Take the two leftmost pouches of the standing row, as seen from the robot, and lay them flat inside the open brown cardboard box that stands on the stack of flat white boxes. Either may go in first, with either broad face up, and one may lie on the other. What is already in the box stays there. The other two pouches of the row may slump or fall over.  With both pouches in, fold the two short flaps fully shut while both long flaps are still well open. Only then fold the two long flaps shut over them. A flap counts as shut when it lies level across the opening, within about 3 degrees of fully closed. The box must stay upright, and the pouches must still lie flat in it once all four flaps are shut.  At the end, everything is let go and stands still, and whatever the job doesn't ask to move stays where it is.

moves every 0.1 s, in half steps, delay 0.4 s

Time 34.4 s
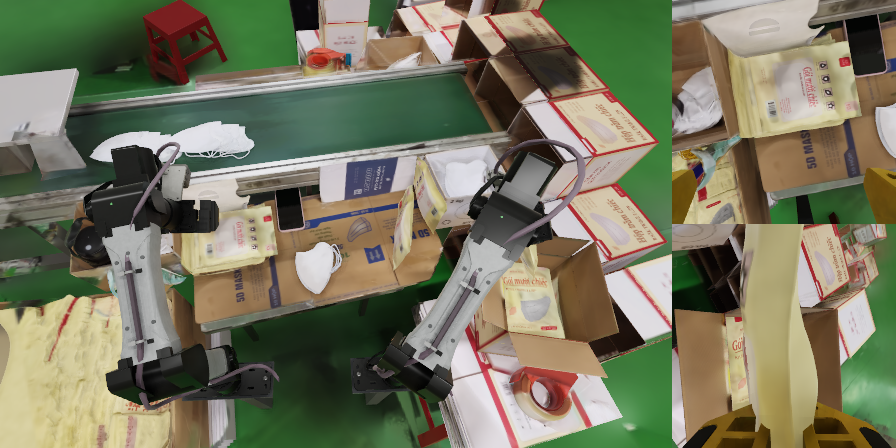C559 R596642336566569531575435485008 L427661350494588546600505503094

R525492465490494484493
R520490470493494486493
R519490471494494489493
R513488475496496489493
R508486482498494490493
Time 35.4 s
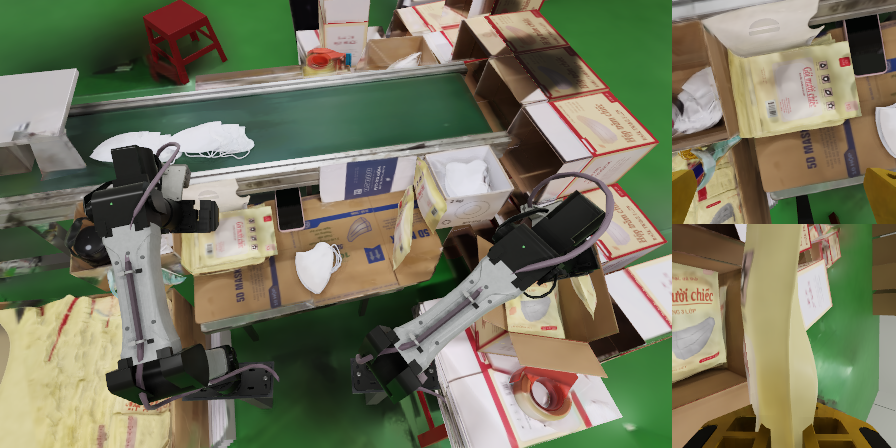C559 R614644321578560520562421494008 L427661350494588546600505503094

R497484492501498492493
R492484494503496493493
R489482495505498494493
R488482497505498494493
R487480499505498494493
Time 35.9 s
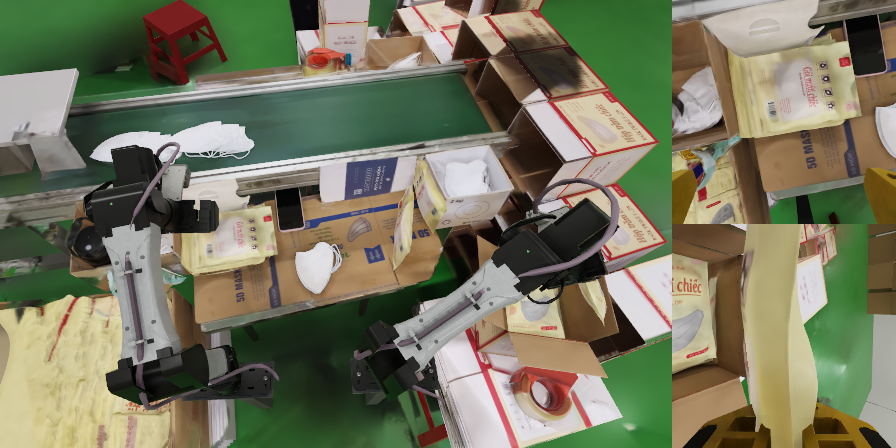C559 R617645319579558518560420496008 L427661350494588546600505503094

R490482498504498495493
R490484498504498495493
R496488500
R497492501
hold
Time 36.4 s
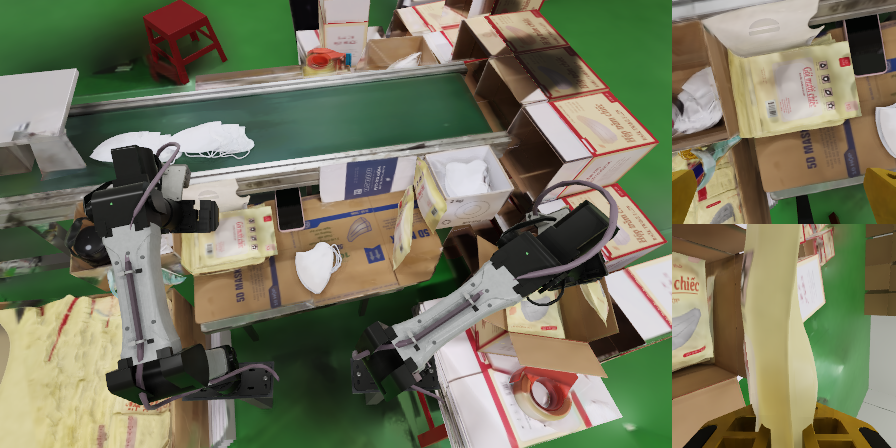C559 R617645318580557519559419496007 L427661350494588546600505503094

hold
hold
hold
hold
hold
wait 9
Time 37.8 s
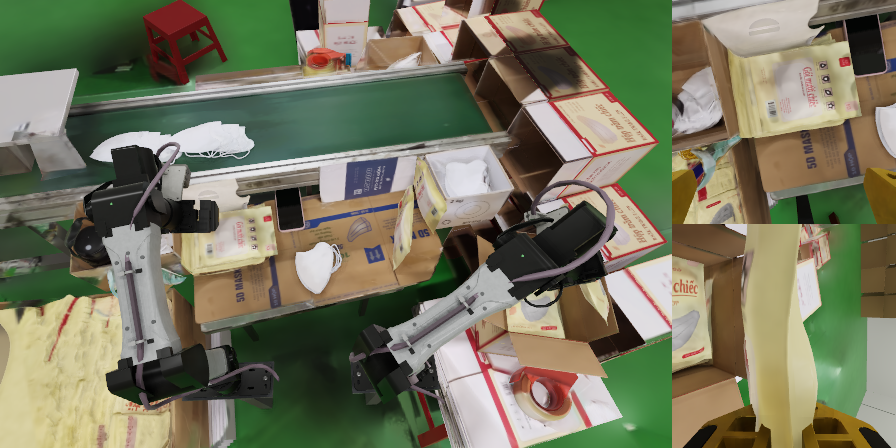C559 R616643318580556521558418496007 L427661350494588546600505503094

R503532503
R506560507
R504596506498502505493
R498582504496502509493
R498582505496500509493
R499584506
R499602508498500505493
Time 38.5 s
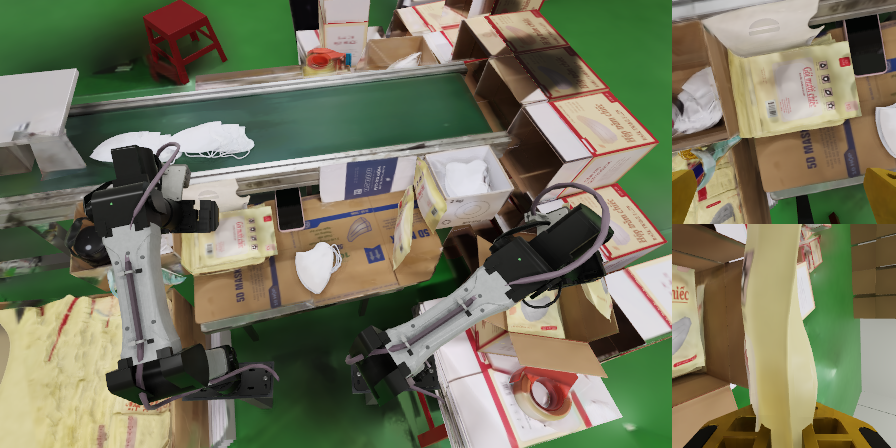C559 R617646319582552522555416494007 L427661350494588546600505503094

R494582504497500507493
R494582499497502507493
R496584498
R495588498496502505493
R495598498494502508493
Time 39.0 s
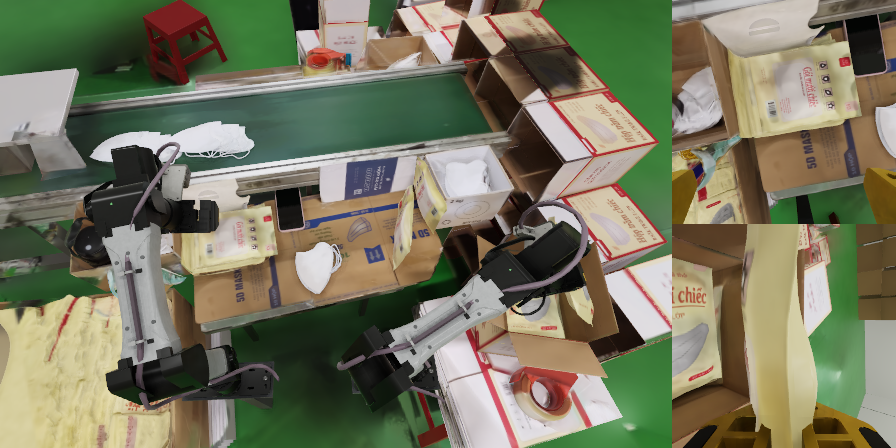C559 R619661321581554522556417495007 L427661350494588546600505503094

R497598497496502505493
R494592495496502505493
R491580491495502506493
R491566491495502506493
R490552493497502516523
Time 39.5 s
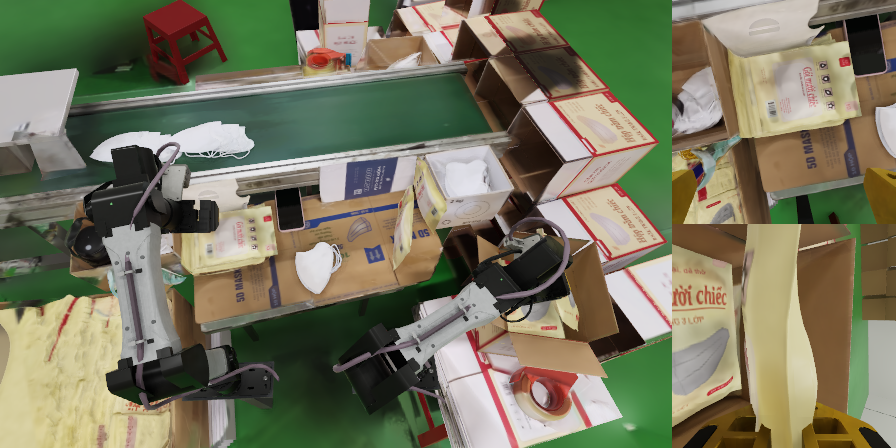C559 R620674322582553522556417494007 L427661350494588546600505503094

R486548492497502527523
R483554494499500541532
R487540501504500544517
R489526506509500539514
R487522509510500535507
